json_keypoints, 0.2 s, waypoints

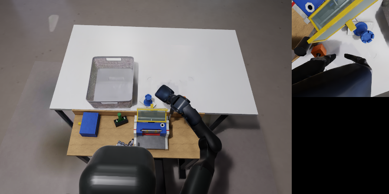R 542 -150 173, 18 -3 -98, 60 80 8, 18, tips -18 98 165, -18 135 178, -22 93 113, -40 97 114, -58 100 109. L 320 14 81, 88 -37 -30, 15 -38 91, 26, tips -11 110 156, -12 161 164, 3 107 105, 22 112 108, 41 115 108. Camera 29 -47 1141, 48 -1 -88, 2 -100 2
{"right": {"points": [519.8, -145.6, 290.5, 530.5, -164.5, 171.0, 552.9, -134.5, 174.2], "thumb": [-17.5, 97.9, 164.9], "index": [-18.3, 134.6, 177.5], "middle": [-21.8, 92.9, 113.3], "ring": [-40.2, 97.2, 113.7], "little": [-57.9, 99.6, 108.7]}, "left": {"points": [214.1, 57.9, 116.6, 323.2, 4.9, 101.7, 316.3, 22.6, 59.6], "thumb": [-11.4, 109.7, 155.6], "index": [-11.7, 160.6, 163.8], "middle": [2.7, 107.1, 105.1], "ring": [22.4, 112.0, 107.6], "little": [40.7, 114.7, 108.5]}}

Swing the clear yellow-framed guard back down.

{"right": {"points": [523.8, -110.9, 292.7, 531.2, -126.1, 172.9, 547.0, -99.8, 174.5], "thumb": [-17.5, 98.9, 164.5], "index": [-18.2, 132.8, 177.0]}, "left": {"points": [214.0, 57.8, 116.5, 323.6, 4.0, 103.9, 315.9, 23.5, 57.4], "thumb": [-11.4, 109.9, 155.6], "index": [-11.7, 160.4, 163.8]}}
